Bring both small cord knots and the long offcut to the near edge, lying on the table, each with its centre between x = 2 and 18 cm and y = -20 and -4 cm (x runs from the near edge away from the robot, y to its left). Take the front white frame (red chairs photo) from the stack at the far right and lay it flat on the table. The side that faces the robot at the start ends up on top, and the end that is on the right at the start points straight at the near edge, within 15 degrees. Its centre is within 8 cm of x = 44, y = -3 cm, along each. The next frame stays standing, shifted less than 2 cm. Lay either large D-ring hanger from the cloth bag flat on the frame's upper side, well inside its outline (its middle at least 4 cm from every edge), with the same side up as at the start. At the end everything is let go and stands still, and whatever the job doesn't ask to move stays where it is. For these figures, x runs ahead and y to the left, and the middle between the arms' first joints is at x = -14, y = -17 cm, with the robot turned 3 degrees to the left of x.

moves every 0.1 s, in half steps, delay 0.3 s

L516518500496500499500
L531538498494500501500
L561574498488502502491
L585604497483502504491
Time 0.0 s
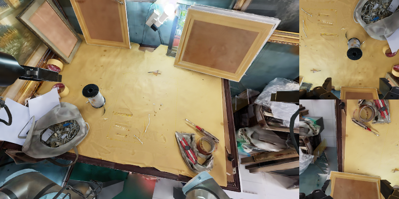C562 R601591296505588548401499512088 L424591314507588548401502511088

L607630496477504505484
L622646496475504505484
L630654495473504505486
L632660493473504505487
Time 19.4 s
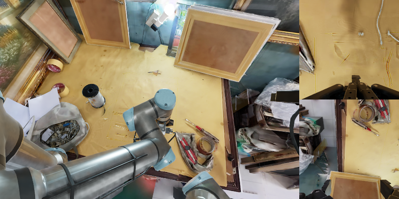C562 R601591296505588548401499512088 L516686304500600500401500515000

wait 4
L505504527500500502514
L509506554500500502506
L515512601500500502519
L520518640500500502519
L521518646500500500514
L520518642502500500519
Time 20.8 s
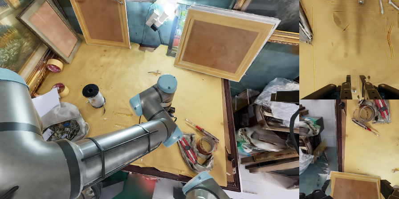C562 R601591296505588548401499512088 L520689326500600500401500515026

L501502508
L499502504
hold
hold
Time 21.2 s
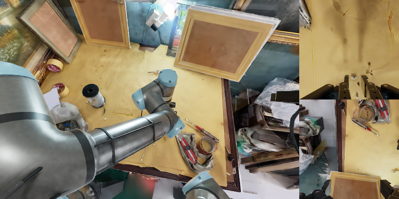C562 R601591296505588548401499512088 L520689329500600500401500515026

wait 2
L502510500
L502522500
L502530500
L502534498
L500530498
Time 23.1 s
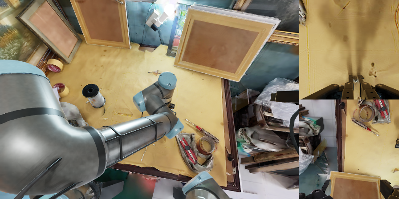C562 R601591296505588548401499512088 L521695330500600500401500515011

L499476496500500500490
L497450494
L489442448
L484438403
L476454356
L471470323
L467482304
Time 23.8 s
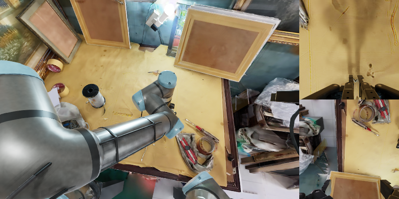C562 R601591296505588548401499512088 L520690326500600499401500515011

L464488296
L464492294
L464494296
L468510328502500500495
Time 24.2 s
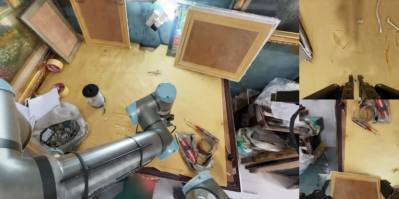C562 R601591296505588548401499512088 L516687302499600499401499515008

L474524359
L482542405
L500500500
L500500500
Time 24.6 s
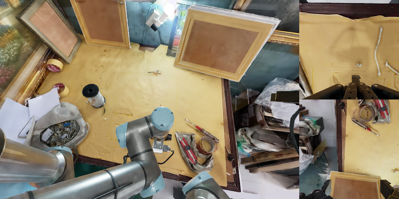C562 R601591296505588548401499512088 L512687281499600499401499515000

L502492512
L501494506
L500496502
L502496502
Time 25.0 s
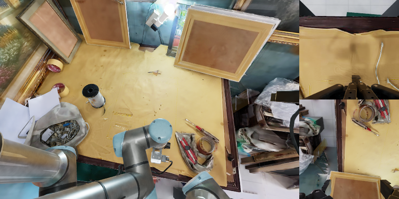C562 R601591296505588548401499512088 L511689278499600500401499515000

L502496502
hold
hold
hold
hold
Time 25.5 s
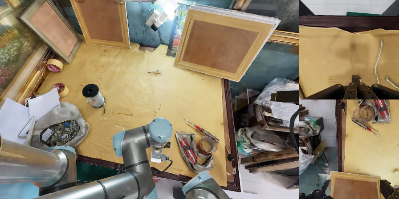C562 R601591296505588548401499512088 L512688279499600500401499515000

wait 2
L503500523
L508500545
L516502591
L524502628
L527504651498500500500
L527506661
L521522634
L515538603
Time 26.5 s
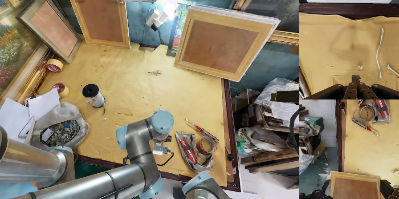C562 R601591296505588548401499512088 L514688290499600500401499515000

L508544566
L505546537
L504534519
L501524508
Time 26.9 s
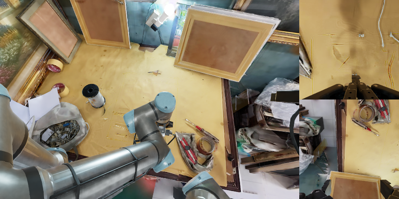C562 R601591296505588548401499512088 L517691305499600500401499515000

L501514504
L500508502
L500504500
hold
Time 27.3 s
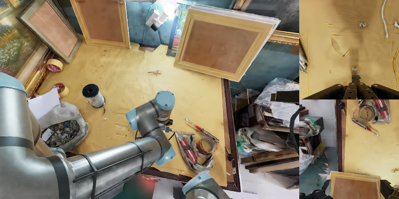C562 R601591296505588548401499512088 L517694307499600500401500515000

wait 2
L498502488
L495502475
L493502461
L492500451
L491500444
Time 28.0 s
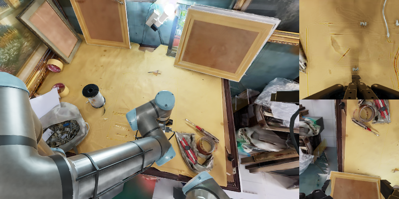C562 R601591296505588548401499512088 L517695307500600500401500515000

L490500440
L490500440
L490500440
L500500500
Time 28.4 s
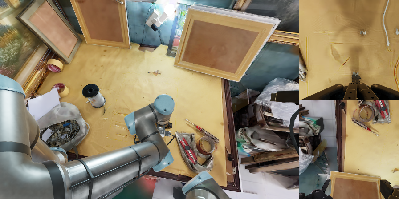C562 R601591296505588548401499512088 L516695301500600500401500515000

L500500500
L501500508
L501500508
L499500504
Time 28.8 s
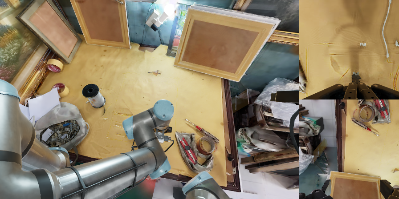C562 R601591296505588548401499512088 L516695298500600499401500515000

hold
hold
hold
hold
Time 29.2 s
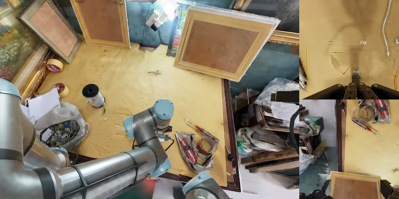C562 R601591296505588548401499512088 L516695298500600499401500515000

L497498490
L495498479
L492498469
L491498459
L492498455
L494498451
L494498451
L495498449
